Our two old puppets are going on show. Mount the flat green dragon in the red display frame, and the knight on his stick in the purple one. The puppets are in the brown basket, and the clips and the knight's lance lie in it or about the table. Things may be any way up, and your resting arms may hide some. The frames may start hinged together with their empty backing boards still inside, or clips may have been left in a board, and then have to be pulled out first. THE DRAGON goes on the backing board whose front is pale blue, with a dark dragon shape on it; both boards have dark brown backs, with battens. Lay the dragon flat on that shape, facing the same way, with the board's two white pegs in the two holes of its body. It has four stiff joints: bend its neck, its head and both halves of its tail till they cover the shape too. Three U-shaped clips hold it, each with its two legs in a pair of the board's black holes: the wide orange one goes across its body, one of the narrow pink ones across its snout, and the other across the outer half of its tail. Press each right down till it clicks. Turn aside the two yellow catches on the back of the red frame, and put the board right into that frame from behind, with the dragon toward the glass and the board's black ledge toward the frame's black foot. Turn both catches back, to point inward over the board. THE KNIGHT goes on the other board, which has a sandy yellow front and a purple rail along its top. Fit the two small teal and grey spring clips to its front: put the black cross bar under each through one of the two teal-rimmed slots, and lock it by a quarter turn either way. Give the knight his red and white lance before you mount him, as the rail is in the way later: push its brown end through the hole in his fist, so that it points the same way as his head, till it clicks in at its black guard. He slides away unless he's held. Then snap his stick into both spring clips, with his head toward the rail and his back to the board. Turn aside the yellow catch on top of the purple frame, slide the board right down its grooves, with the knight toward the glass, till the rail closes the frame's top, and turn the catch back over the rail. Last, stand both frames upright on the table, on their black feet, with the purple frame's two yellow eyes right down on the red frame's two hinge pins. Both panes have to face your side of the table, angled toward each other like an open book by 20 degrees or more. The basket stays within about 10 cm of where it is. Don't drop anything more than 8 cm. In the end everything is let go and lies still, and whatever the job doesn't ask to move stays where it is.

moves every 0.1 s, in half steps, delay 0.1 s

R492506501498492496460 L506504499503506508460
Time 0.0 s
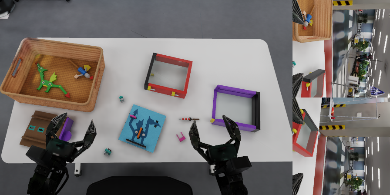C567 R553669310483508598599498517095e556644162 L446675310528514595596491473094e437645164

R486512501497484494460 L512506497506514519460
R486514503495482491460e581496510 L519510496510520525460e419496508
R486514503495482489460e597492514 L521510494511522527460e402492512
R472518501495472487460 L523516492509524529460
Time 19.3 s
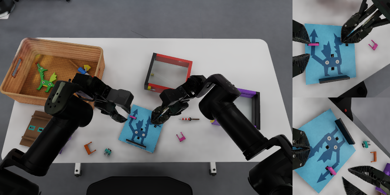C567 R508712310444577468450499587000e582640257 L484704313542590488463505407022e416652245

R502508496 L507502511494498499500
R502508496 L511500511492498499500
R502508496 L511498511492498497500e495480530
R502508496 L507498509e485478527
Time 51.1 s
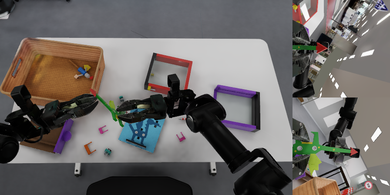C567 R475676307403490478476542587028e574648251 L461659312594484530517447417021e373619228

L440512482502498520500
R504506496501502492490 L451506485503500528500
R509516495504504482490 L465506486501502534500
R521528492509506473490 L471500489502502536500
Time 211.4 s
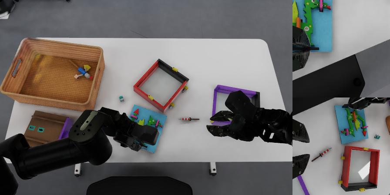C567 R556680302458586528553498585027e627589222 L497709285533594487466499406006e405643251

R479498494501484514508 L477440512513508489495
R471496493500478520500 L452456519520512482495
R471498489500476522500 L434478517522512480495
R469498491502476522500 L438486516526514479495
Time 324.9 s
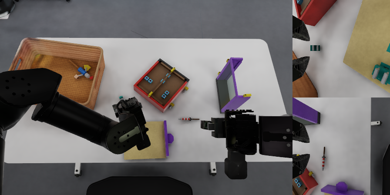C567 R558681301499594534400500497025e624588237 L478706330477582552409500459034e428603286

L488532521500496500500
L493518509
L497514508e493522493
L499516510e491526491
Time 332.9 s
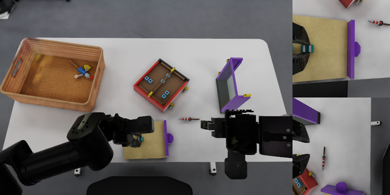C567 R558681301499594534400500497025e624588237 L496713292539592503505501400015e408647248

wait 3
L502502500
L502504500
L500504500500510500490
L500504498500522500490
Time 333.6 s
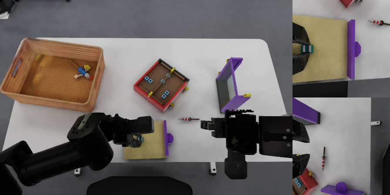C567 R558681301499594534400500497025e624588237 L497713292539592502504501400015e408647248

L496504500500528502490
L496504500500532502490
L496504502500534502490
L494504501500534502490
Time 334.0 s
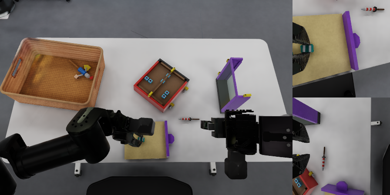C567 R558681301499594534400500497025e624588237 L497713292539592494483501402015e405643252

L494504501500534502490
L494504503500532502490
L491504505500532502490
L491504505500532502490
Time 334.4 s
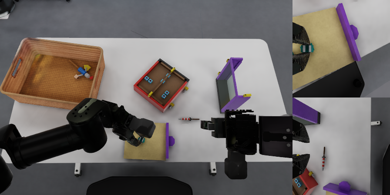C567 R558681301499594534400500497025e624588237 L498713291536592484459501409015e405638257

L493504505500532502490
L496504504500532502490
L496504504502528502490
L495504506502524502490
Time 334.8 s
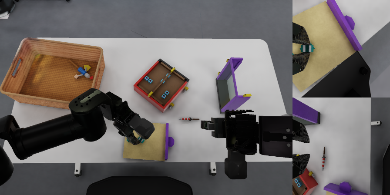C567 R558681301499594534400500497025e624588237 L497713291532592476438501421015e406635261

L495504506500512502490
L495504506
L496504502
L496504502
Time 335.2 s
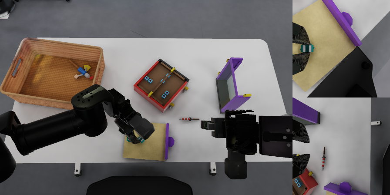C567 R558681301499594534400500497025e624588237 L497713292529592473432500427016e408634264

L496502502
L496502502
L496502502
L496502502
L496502502
L498502502
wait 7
L498502502500512500490
L498504502500522500490
L498504502500528500490
L498504502502532500490
L498506502502532502490
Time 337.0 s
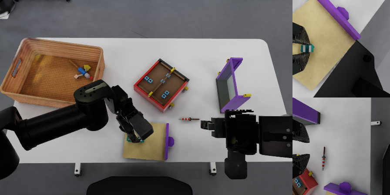C567 R558681301499594534400500497025e624588237 L497713292525592469421501439015e410633266

L498504502500532502490
L498504504500534502490
L498506504500532500490
L498506504500532500490
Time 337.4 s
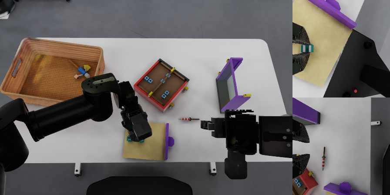C567 R558681301499594534400500497025e624588237 L497713292516592464408501460015e417631271

L498504504502532502490
L498504504502532502490
L498506502502534500490
L498506502500534500490
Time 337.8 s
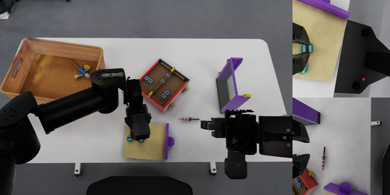C567 R558681301499594534400500497025e624588237 L497713292507592462401501484015e425629275

L498506502500532502490
L498506504502526502490
L498504504502522502490
L498504502500514502490
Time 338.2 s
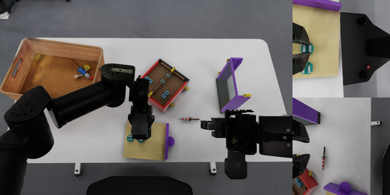C567 R558681301499594534400500497025e624588237 L497713292499592461400501505015e433627278

L498506502
L498506500
L498504500
L498504500
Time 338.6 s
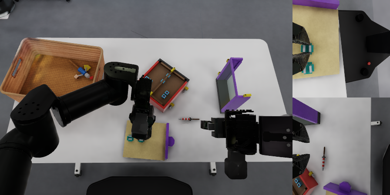C567 R558681301499594534400500497025e624588237 L497713292497592461400501510015e436627278

L498504500
L498504500
L498504500
L498504500
L498504500
L498504500
L498504500
L498504500
hold
L500500500500500500490
L500500500500500500514
L500502500500500500507
L500502500500500500505
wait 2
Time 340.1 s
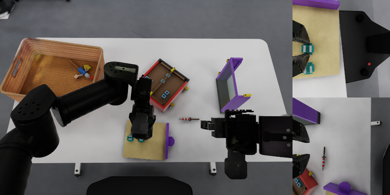C567 R558681301499594534400500497025e624588237 L497713292497592461400501509021e436626278

hold
L499474506
L499450512
L491430525504504496500
L481428532509508493500e462446522
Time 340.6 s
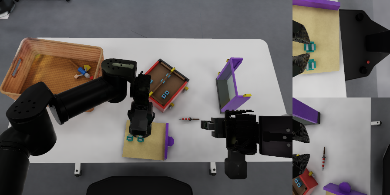C567 R558681301499594534400500497025e624588237 L495708294496592461400500509021e433624279

L463424545513512491515e451436523
L449422551515516493515
L449436545513514493512
L458452542513512491505
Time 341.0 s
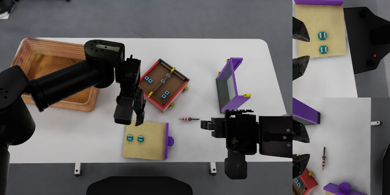C567 R558681301499594534400500497025e624588237 L486694304497595469401502516033e424614283

L462460538513512491500
L460470540513514493500e474462503
L455478544515514493500e478466504
L449482547515512493500
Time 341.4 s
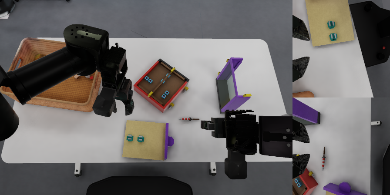C567 R558681301499594534400500497025e624588237 L477688312499598479403505525035e418608283

L451488545513512491500
L453490546513514491500
L453492546513512491500
L453494546513512491500
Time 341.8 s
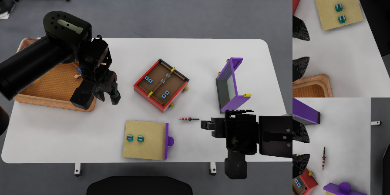C567 R558681301499594534400500497025e624588237 L465686322502599489406505534035e414605282

L455496544513512491500
L457494544513512491500
L458494542513512491500
L460494542513512491500e471474493
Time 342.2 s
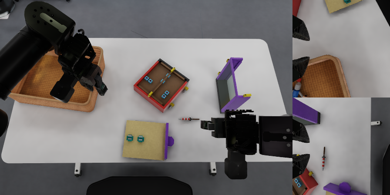C567 R558681301499594534400500497025e624588237 L453687332505600499410505543035e411606281

L457490544515514491500
L455492548517516494500
L457500544513514493500
L460504540513514493500e461464486
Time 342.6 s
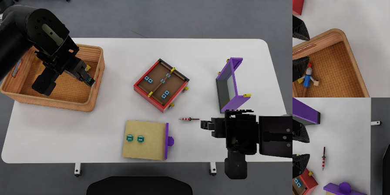C567 R558681301499594534400500497025e624588237 L442687342511599508414505550035e405603278

L458514540513514493500e463466484
L448524539512514497500
L454532534510512497500
L463534530511510495500
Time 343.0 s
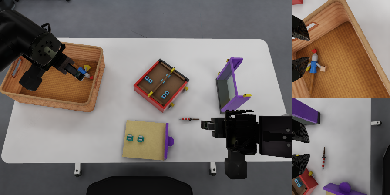C567 R558681301499594534400500497025e624588237 L433691352516597516419503558035e398599275

L467536527509508495500
L474536517506506497500
L482528514504506498500
L491518507
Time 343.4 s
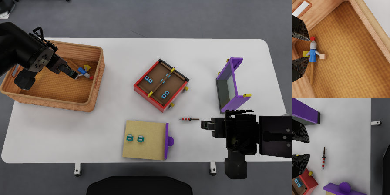C567 R558681301499594534400500497025e624588237 L425697358519596522422501563035e396601274

L495514506502502498500
L499514508502504496500
L496514504
L496512504502502498500
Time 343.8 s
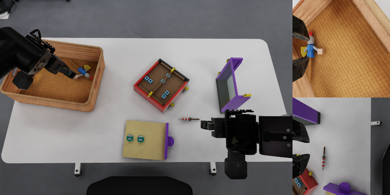C567 R558681301499594534400500497025e624588237 L422700360520595524424500564035e396603273

L504510504
L498512502500502498500
L500510504500502498500
L504508504
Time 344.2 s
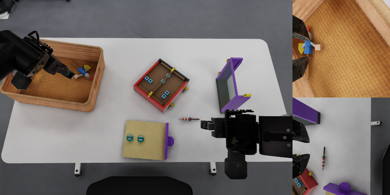C567 R558681301499594534400500497025e624588237 L420702361521594525424500565035e396604273

L506504501
L508502499
L510500497
L510500497
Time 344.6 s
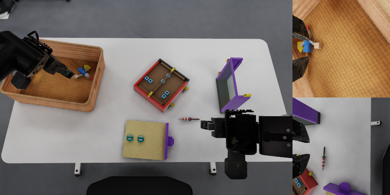C567 R558681301499594534400500497025e624588237 L420703362521594525424500566035e397604273

L510500497
L510500497
L508500497
L506500499
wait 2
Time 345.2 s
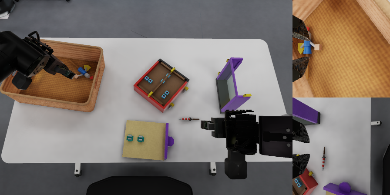C567 R558681301499594534400500497025e624588237 L421703362522594525425500566035e397604273

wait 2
L500500502500492498500
L500500504500484496500
L499500506500476496500
L499500506500472496500
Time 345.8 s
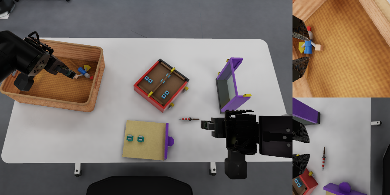C567 R558681301499594534400500497025e624588237 L421703362521594527420501560035e397605273

L503498506501468494500
L503498506501464494500
L501498506499462494500
L503500506499464492500
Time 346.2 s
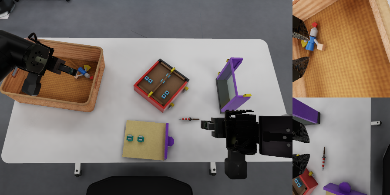C567 R558681301499594534400500497025e624588237 L421703363517593532408504538035e397608273

L501500508501464492500
L499500506501462494500
L501500506499462494500
L503500508499462492500
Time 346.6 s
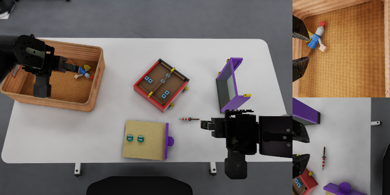C567 R558681301499594534400500497025e624588237 L422703365512593536401508512035e398612271

L503500508501462492500
L499500506501462492500
L501500506501464494500
L499500508501464494500
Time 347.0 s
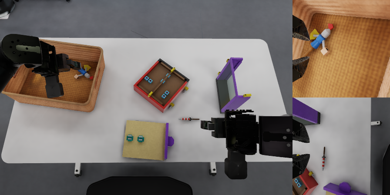C567 R558681301499594534400500497025e624588237 L422703366506592538402513484035e398617269

L505500507499464492500
L505500507499464492500
L505500509501464494500
L505500507501464494500
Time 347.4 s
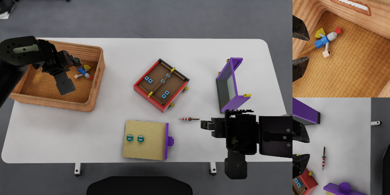C567 R558681301499594534400500497025e624588237 L422702368500592538411517458035e399621267

L508500505501464492500
L505500507501462492500
L506500505501470494500
L506500503500476496500
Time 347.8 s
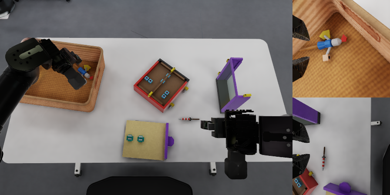C567 R558681301499594534400500497025e624588237 L423702369494592538426521437035e401626265

L502500504500480496500
L504500504500482496500
L502500502500490498500
hold
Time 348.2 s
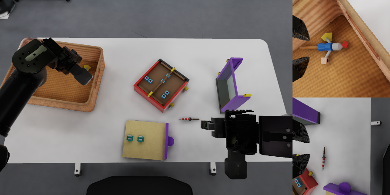C567 R558681301499594534400500497025e624588237 L423703369491593537435523427035e403629265

hold
hold
L499516508500500500490
L501532514500498500490
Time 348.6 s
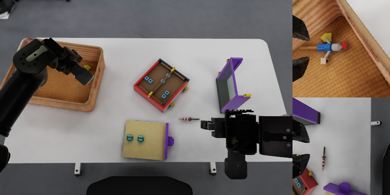C567 R558681301499594534400500497025e624588237 L423703370491593537436523427035e404629265

L499534514498498500492
L497518508
L493512507
L497516510
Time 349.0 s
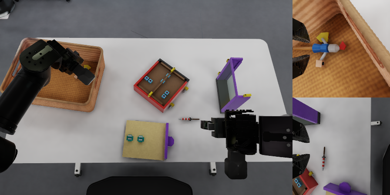C567 R558681301499594534400500497025e624588237 L423708372491593536437523426027e407629268

L499518508
L499514508
L498506504
L498506504
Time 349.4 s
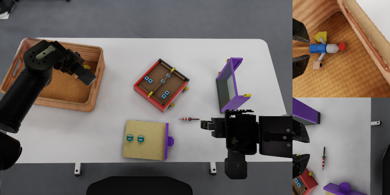C567 R558681301499594534400500497025e624588237 L423712373491593536437523426027e410629269

L497510506
L497514508
L497508506
L496502502502500500474
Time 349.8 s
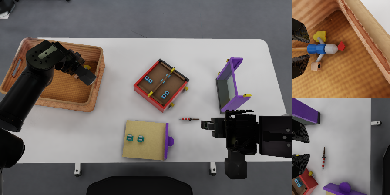C567 R558681301499594534400500497025e624588237 L423714374491593536437523426027e412628270

L498500502502500500474
L496500500500500500482
L496500502500498500493
L496500502500498500493
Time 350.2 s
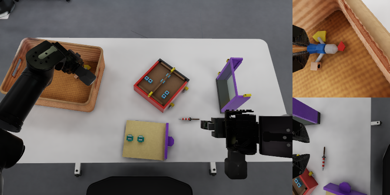C567 R558681301499594534400500497025e624588237 L423714374492593537436523426008e411629270

L498500500500500500493
hold
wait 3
R498504502500510502511 L500472500
R495508506498518504511 L500442500
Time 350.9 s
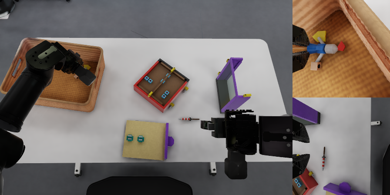C567 R558681302500594535400500499026e624588237 L423713374491593536437523426009e411628270

R490516503496520504509 L508424497500498496493
R489516505496522502500 L515424489499494492493
R492514501496516502500 L515444491499496492493
R492514501496516502500 L517446488497494490493
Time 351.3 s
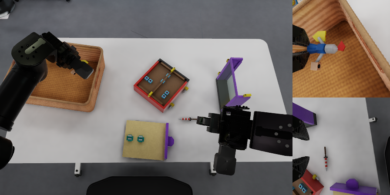C567 R556683304502594533401498514036e622589241 L424700372493594535439524424009e406627268

R493516505496522502500 L518440478495492487493
R489516505496522504500 L520430480495492487493
R494510501498514502500 L513458487497494492493
R494510503498514502500 L515456489499494492493
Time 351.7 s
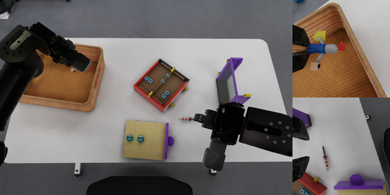C567 R555685305505595530404496528036e620590245 L427688368499595531445525420009e402626266

R489512505496520502500 L516444478495492487493
R489514505496522502500 L520428478495490485493
R492510503498512502500 L513454489497494492493
R492512503498514502500 L520462482497494490493
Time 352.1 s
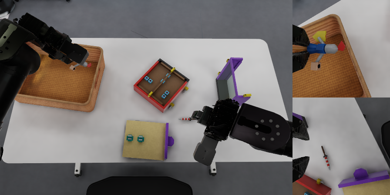C567 R554687306508596528409496540036e618591249 L430678364504596527452526416009e400626265

R491514507496524504500 L525452468492488483493
R487514505496522504500 L525446470494488481493
R489516509496526504500e482528522 L530458463492484479493
R485520509496532504500e477532528 L537468449488480475493e476500479
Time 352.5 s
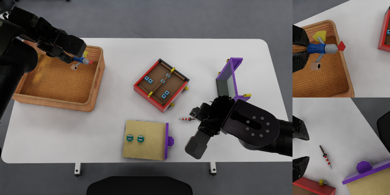C567 R553690308510596525416495554036e615593253 L434669358513596523463526411009e399626264

R483524510496536504500 L544478446487480471493e472500475
R481522508493534505500 L535488447487482473493
R483522510493534505500 L540498446487482473493
R485520513496536504500 L540500446487480473493
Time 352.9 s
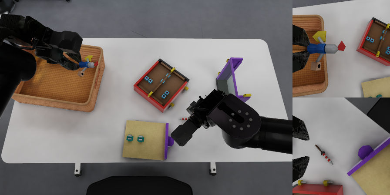C567 R550694310512598518433494574036e610599259 L442665348530594517481523404009e395628259

R483522510494536503500 L542500446487480471493e475508465
R481522510493534505500 L542498444487480471493e470502463
R483520512495536506500 L534498445486480475493
R483520512495536506500 L540500444487482473493
